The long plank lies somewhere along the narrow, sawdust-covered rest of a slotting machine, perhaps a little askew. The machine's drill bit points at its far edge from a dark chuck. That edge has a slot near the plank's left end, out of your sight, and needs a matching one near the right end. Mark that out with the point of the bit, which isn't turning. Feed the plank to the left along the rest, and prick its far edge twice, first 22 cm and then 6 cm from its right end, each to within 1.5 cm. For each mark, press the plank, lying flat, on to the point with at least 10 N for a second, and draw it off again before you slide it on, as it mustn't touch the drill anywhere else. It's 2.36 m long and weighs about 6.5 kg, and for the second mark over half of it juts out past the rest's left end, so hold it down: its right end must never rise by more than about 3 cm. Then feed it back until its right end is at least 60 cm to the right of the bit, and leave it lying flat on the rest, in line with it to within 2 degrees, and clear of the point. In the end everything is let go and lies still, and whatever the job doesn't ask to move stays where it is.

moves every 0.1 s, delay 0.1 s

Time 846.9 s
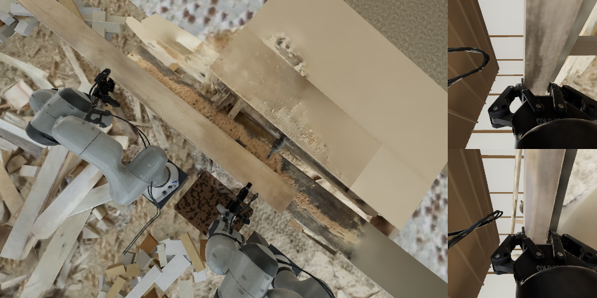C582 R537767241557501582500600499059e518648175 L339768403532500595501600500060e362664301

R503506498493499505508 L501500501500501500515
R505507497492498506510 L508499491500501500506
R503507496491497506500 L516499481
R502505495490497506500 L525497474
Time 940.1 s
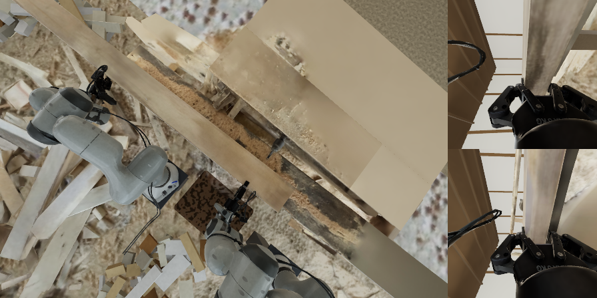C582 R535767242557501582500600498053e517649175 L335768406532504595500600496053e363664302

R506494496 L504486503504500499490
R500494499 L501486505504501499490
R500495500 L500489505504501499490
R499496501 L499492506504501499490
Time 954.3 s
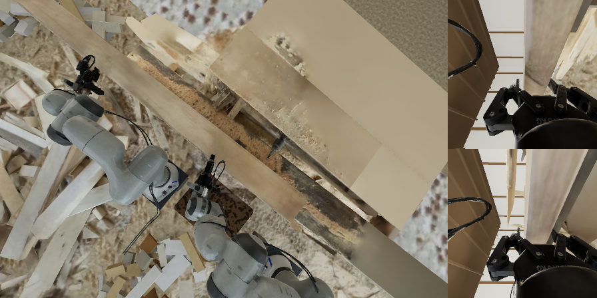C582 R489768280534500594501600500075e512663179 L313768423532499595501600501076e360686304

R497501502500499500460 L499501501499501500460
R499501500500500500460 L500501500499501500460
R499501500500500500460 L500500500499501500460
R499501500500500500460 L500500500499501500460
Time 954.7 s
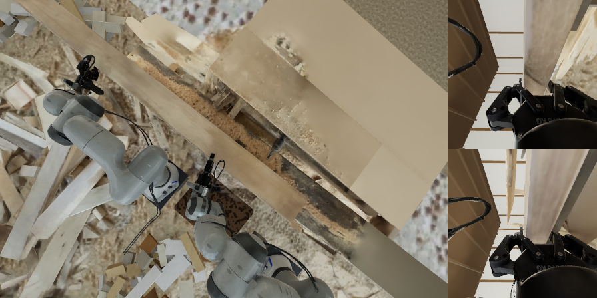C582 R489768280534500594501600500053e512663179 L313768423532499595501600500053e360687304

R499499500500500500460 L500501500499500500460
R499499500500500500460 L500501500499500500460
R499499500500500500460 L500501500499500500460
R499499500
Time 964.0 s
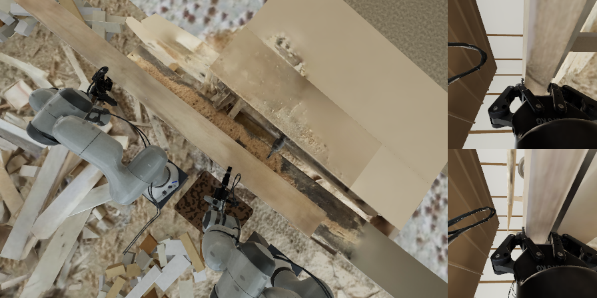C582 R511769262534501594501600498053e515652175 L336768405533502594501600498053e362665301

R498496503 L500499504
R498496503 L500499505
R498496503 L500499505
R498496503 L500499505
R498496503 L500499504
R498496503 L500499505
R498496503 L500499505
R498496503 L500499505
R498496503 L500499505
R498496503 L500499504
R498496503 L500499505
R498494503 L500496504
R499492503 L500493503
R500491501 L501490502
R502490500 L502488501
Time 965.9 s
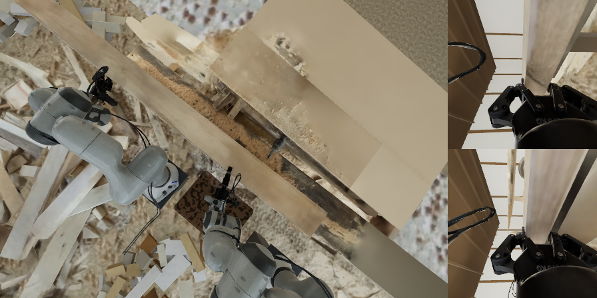C582 R512768262533502594501600498053e515651175 L336768405532504595500600496053e363663301

R505491497 L505486499504501499490
R506491496 L506485498504501500490
R507491495 L507486498504501499490
R507490495 L508485498504501499490
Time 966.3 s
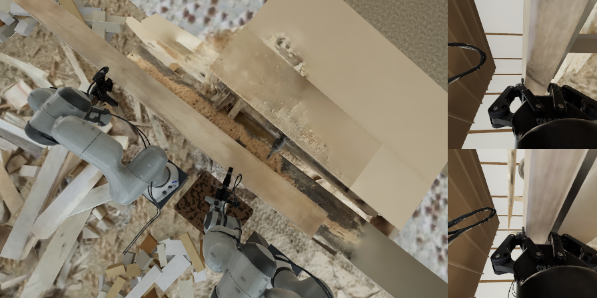C582 R513768261533502594501600498053e515651175 L337768404532504595500600496053e363662301

R506490496 L507485499504501499490
R507490496 L507485499504501499490
R507490495 L508485499504501499490
R507490495 L508485499505501499490
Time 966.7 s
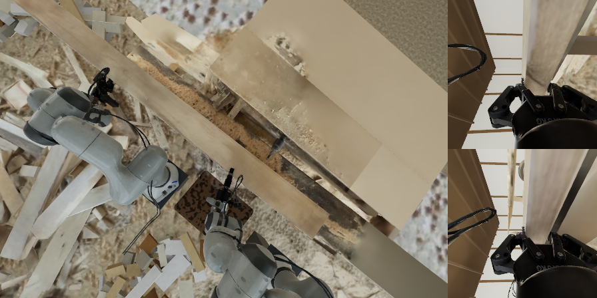C582 R515768260533502594501600498053e516650175 L339768403532504595500600495053e363661301

R507490495 L508485499505501499490
R506490495 L508485499504501499490
R507490495 L508485499504501499490
R507490495 L508485499504501499490
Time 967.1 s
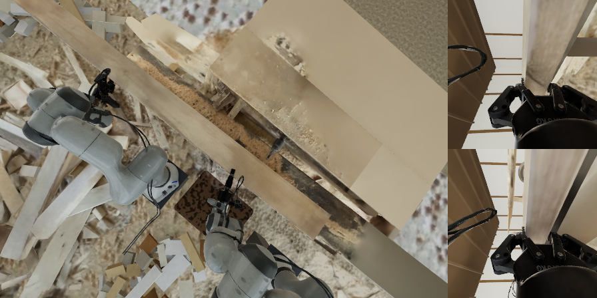C582 R516768259533502594501600498053e516650175 L340768401532504595500600495053e363661300

R507490496 L508485499505501499490
R507490495 L508485499505501499490
R507490495 L508485499504501499490
R507489495 L508485499504501499490
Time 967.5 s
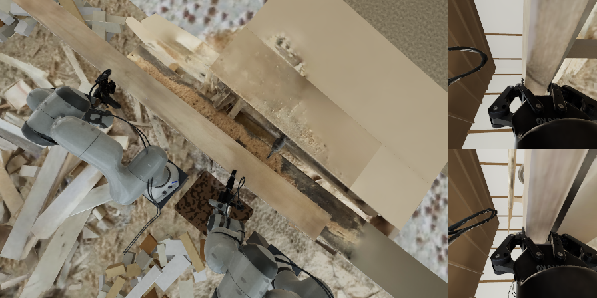C582 R517768258533502594501600498053e516650175 L341768400532504595500600496053e364660300

R507489496 L508485500504501499490
R507490496 L508485500505501499490
R507490495 L508485500505501499490
R507490495 L509485499505501499490
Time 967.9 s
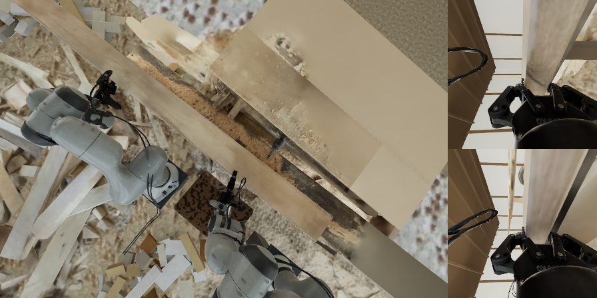C582 R519768257533502594501600498053e516649174 L343768399532504595500600496053e364659300

R507489495 L509485499504501499490
R507489495 L509485500504501499490
R507489495 L509485500504501499490
R506490495 L508485500504501499490
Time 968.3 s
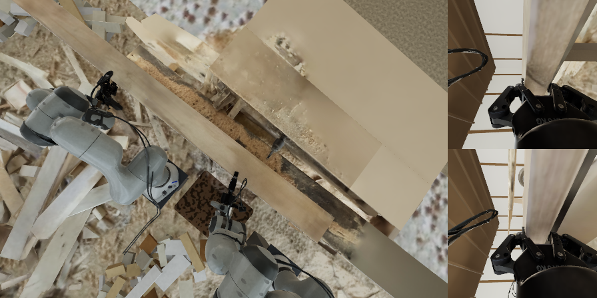C582 R520768255533502594501600498053e516649174 L344768398532504595500600495053e364658300

R506490495 L508485500505501499490
R507489496 L508485500505501499490
R507489495 L509485500505501499490
R507489495 L509485500504501499490
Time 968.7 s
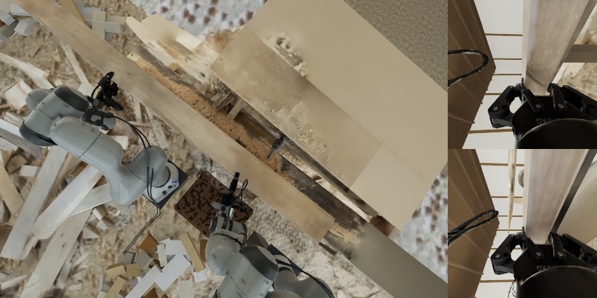C582 R522768254533502594501600498053e516649174 L345768397532504595500600496053e364657299

R507489495 L509485500504501499490
R507489496 L509485500504501499490
R507489496 L509485500505501499490
R507489495 L509485500505501499490
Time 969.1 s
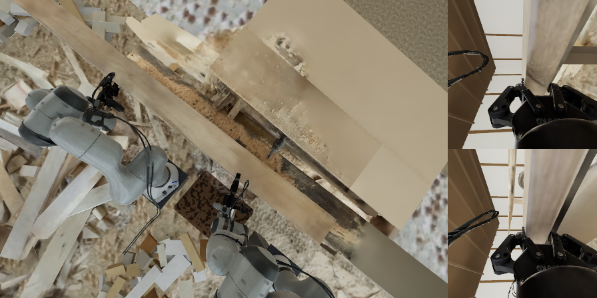C582 R523768253533502594501600498053e516648174 L347768396532504595500600495053e365657299

R507489495 L509485500504501499490
R507489495 L509485500504501499490
R507489495 L509485500504501499490
R506489496 L508485500505501499490
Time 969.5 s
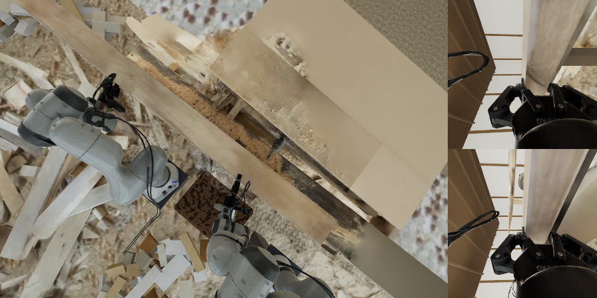C582 R525768252533502594500600498053e516648174 L349768395532504595500600495053e365656299

R506489496 L508485500505501499490
R507489495 L508485500505501499490
R507489495 L509485499504501499490
R507489495 L509485499504501499490
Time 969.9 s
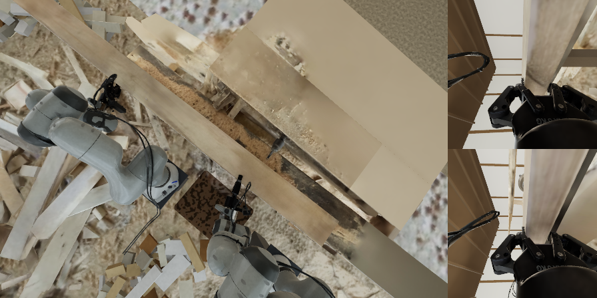C582 R526768251533502594501600498053e516648174 L350768394532504595500600496053e365655299

R507489495 L509485500504501499490
R506488496 L508485500505501499490
R507488496 L509485500505501499490
R507488495 L509485500504501499490
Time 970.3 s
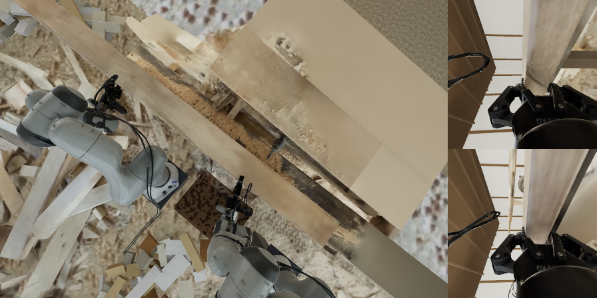C582 R527768250533502594501600498053e517648173 L351768393532504595500600496053e365655298

R507489495 L509485500504501499490
R507489495 L509485500504501499490
R506489496503501500490 L508485500505501499490
R507489495503501500490 L509485500505501499490
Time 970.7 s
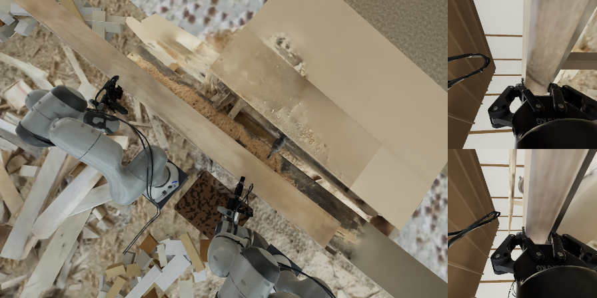C582 R529768249533502594500600497053e517647173 L353768392532504595500600495053e365654298

R507488495503501499490 L509485500505501499490
R507488495503500499490 L509485499504501499490
R507488495503500499490 L509485500504501499490
R507488496 L509485500504501499490
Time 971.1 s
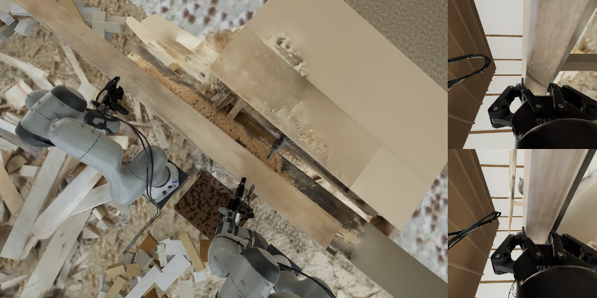C582 R530768247533502594500600497053e517647173 L354768390532504595500600495053e365654298

R506488496 L508485500505501499490
R506488496 L508485500505501499490
R507489496 L509485500505501499490
R507489495 L509485500504501499490
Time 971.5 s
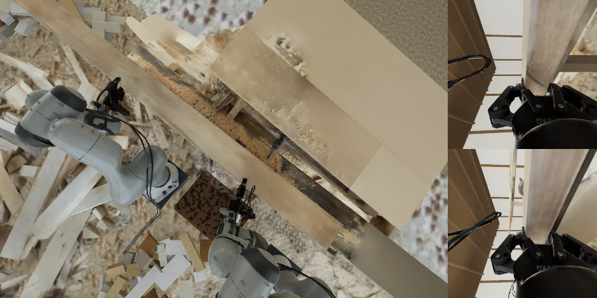C582 R531768246533502594501600498053e517647173 L356768389532504595500600496053e366653298

R507489495 L509485500504501499490
R507488496503501499490 L509485500504501499490
R507488496503501499490 L508485500505501499490
R507488495 L509485500505501499490
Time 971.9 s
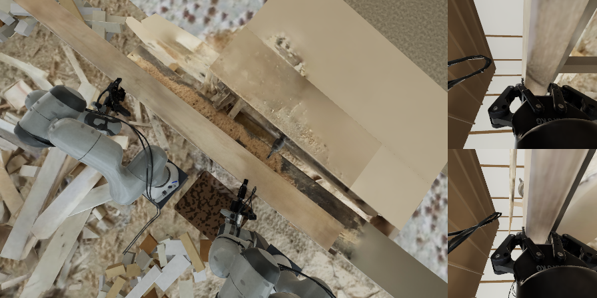C582 R533768245533502594500600498053e517647173 L357768388532504595500600495053e366652297

R507488495 L509485500505501499490
R507488495 L509485500504501499490
R503488498 L506485502504501499490
R499488500 L503485503504501499490
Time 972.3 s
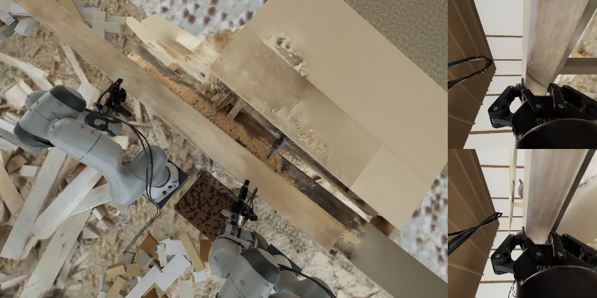C582 R534768244533502594500600497053e517647173 L358768387532504595500600496053e366652297

R498490501 L502488504504501499490
R498491501 L501491504504501499490
R498493502503500499490 L501494505505501499490
R498494502 L501496505504500499490
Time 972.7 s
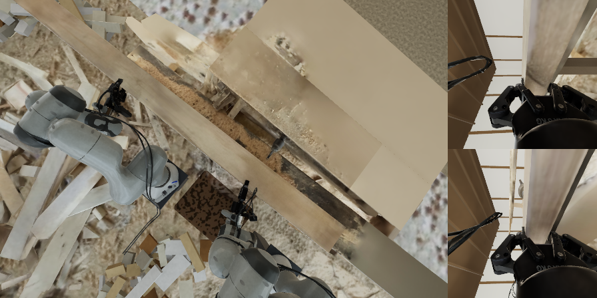C582 R534768244534502594501600498053e516647173 L358768387533504594500600496053e366652297

R497495502 L500498505504500499490
R497495502 L500499505
R497495503 L500498505
R497495503 L500499505
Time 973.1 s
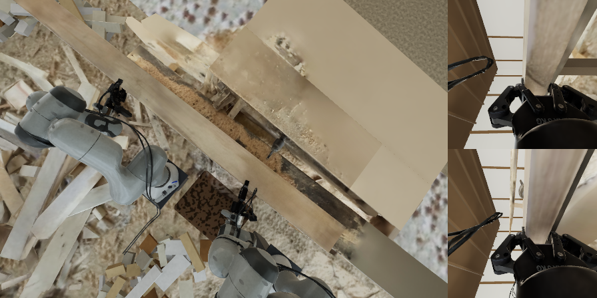C582 R534768244534501594501600498053e516647173 L358768388533502594501600498053e365653297

R497495503 L500499505
R497495503 L500499505
R497495503 L500499505
R497495503 L500499505
R497495503 L500499505
R497495503 L500499505
R497495503 L500499505
R497495503 L500499505
R497495503 L500499505
R497495503 L500499505
R498494502 L500495504
R499492502 L500492504
R500490501 L501490502
R502489500 L502488501
R504488499 L503486500
R505488497 L505485499
R506488497 L505486498503500500490
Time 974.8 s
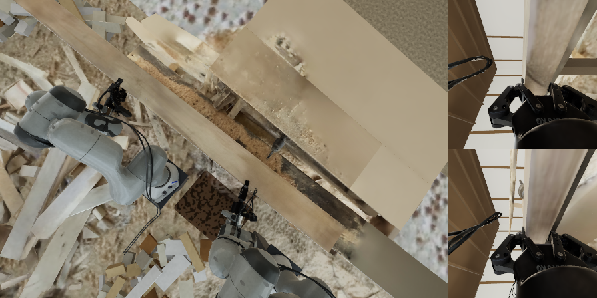C582 R534768244534502594500600498053e517647173 L358767387533503594500600496053e366652297

R506489497 L505486499504500500490
R506489497 L505486499504500499490
R506489496 L506486499504500499490
R507489496 L507486498504500499490
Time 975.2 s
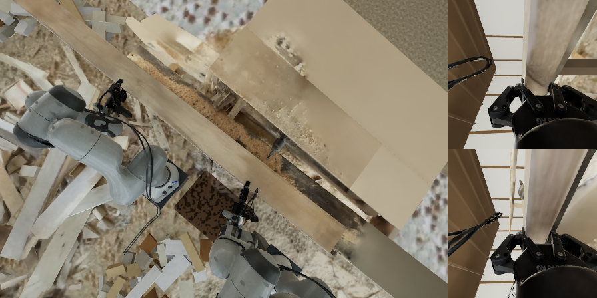C582 R535768243533502594500600498053e517647173 L359767386532504595500600496053e366651297

R507489496 L507486498504501499490
R507489496 L507486499504501499490
R507489496 L507486499504501499490
R507489495 L508486499504501499490
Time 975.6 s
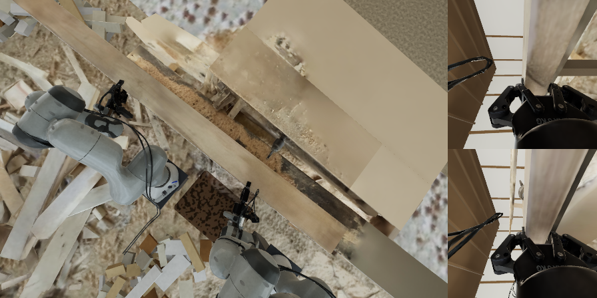C582 R536768242533502594501600498053e517647173 L360768385532504595500600496053e366651297

R507489495 L508486499504501499490
R507488495 L508486499504501499490
R507488495 L508486499505501499490
R508488495 L509485499505501499490
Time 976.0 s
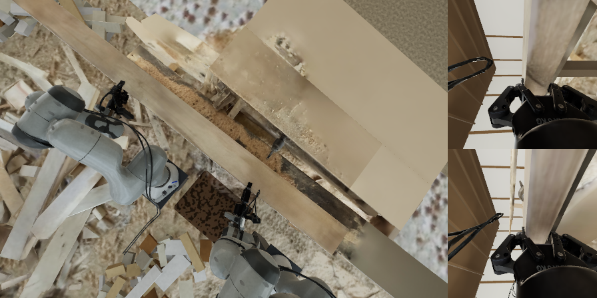C582 R538768241533502594501600497053e517647173 L362768384532504595500600495053e366650296

R508488495 L508485499505501499490
R507488495 L508485499504501500490
R507488495503500500490 L508485499504501500490
R507488495503500500490 L508485499504501500490
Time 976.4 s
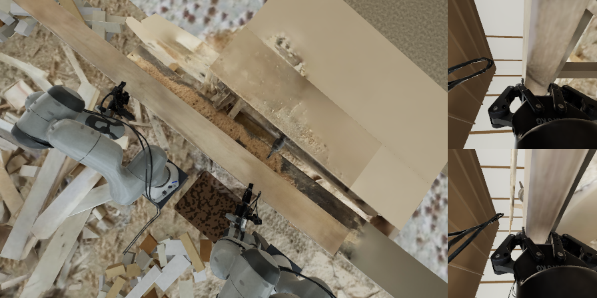C582 R539768240533502594500600497053e517646172 L363768383532504595500600495053e366650296

R507488495503500499490 L508486499505501499490
R507489496503500499490 L508486500505501499490
R507489496503501499490 L508486500505500499490
R507489496503501499490 L508485500505500499490
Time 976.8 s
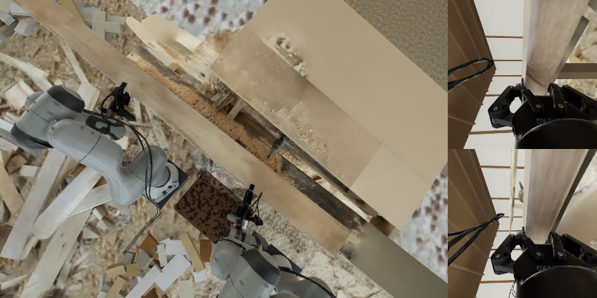C582 R540768239533502594500600497053e517646172 L365768382532504595500600496053e367649296

R507488495503500499490 L509485499504501499490
R507488495503500499490 L509485500504501499490
R507488495503500499490 L509485500504501499490
R507488496503500499490 L508485500505501499490
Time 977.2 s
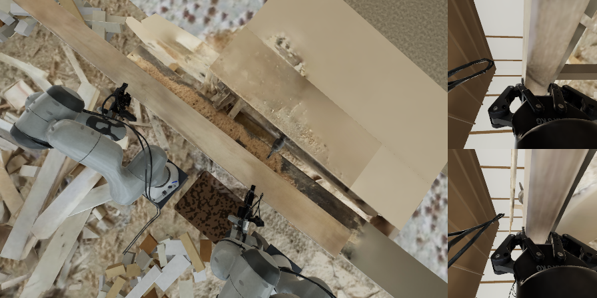C582 R542768237533503594500600497053e517646172 L366768381532504595500600495053e367649296

R507488496503500499490 L508485500505501499490
R507488496503500499490 L509485500505501499490
R507488495503501499490 L509485500505501499490
R507488495503501499490 L509485500505501499490
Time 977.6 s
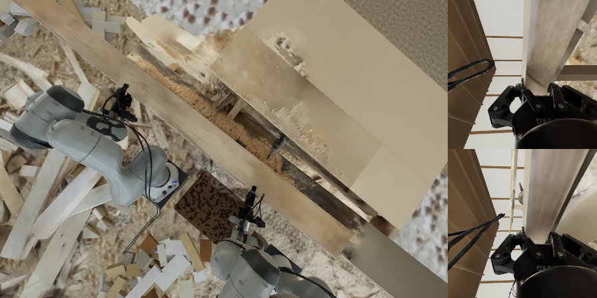C582 R543768236533503594500600497053e517646172 L367768380532504595500600496053e367649296

R507488495503501499490 L509485500504501499490
R508488496503500499490 L509485499504501499490
R508488496503500499490 L509485499504501499490
R508488496503500499490 L509485500505501499490
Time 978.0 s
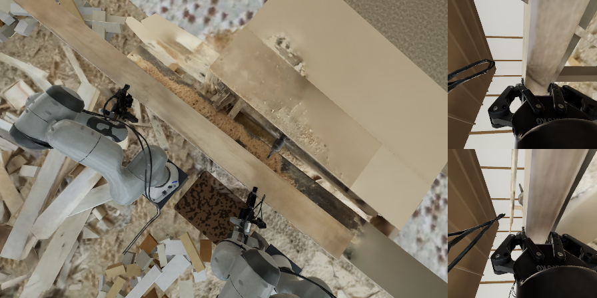C582 R545768235533503594500600497053e517646172 L369768378532504595500600495053e367648295

R507488496503500499490 L508485500505501499490
R507488496503500499490 L508485500505500499490
R507488496504500499490 L509485500505500499490
R507488495504500499490 L509485500505500499490
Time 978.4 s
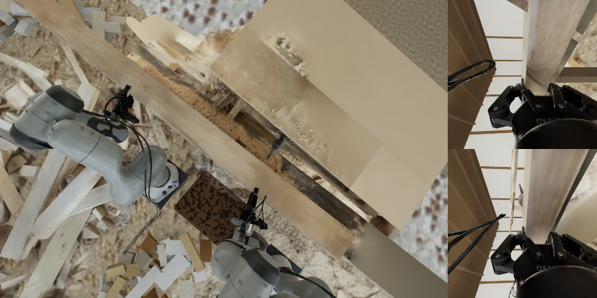C582 R546768234533503594500600497053e517646172 L370768377532504595500600496053e367648295

R507488496504500499490 L508485500504501499490
R506488496503500500490 L508485500504501500490
R507488496503501500490 L508485500504501500490
R508488495503501499490 L509485500505501499490
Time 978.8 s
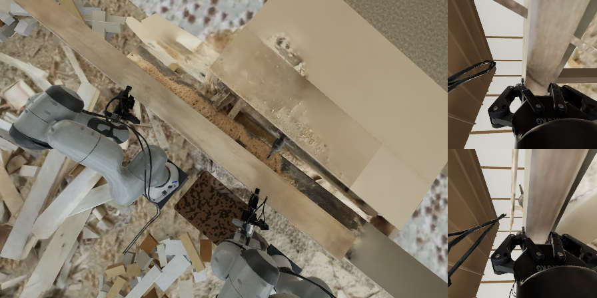C582 R547768233533503594500600497053e516647172 L371767376532505595500600495053e367648295

R508489495503501499490 L509486500505501499490
R508489495503500499490 L509486500505501499490
R508489495503500499490 L509486500505501499490
R508488495503500499490 L509485500505501499490
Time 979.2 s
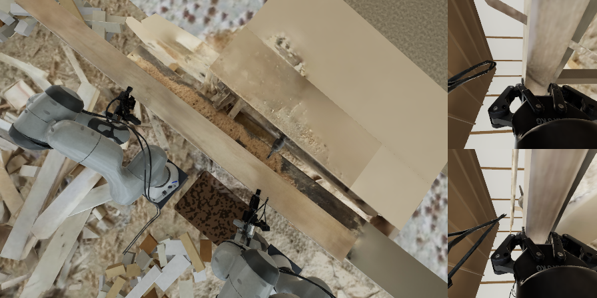C582 R549768232533503594500600497053e516647172 L373768375532504595500600495053e368647295

R507488495503500499490 L509485500505501499490
R507488495503500499490 L509485500504501499490
R507488495503500499490 L509485500504501499490
R508488495504500499490 L509485500504501499490
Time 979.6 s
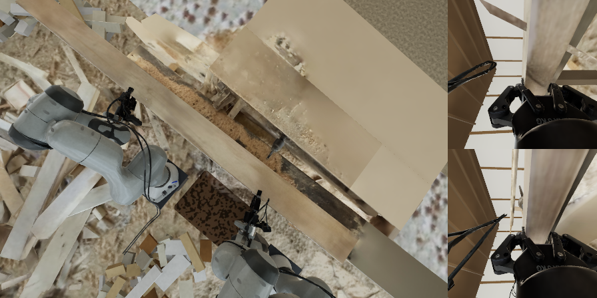C582 R550768231533503594500600497053e516647172 L374768374532504595500600495053e368647295

R508488496503501499490 L509485500505501499490
R508488496503501499490 L509485500505500499490
R507488495503501499490 L509485500505500499490
R508488495503500499490 L509485499505501499490
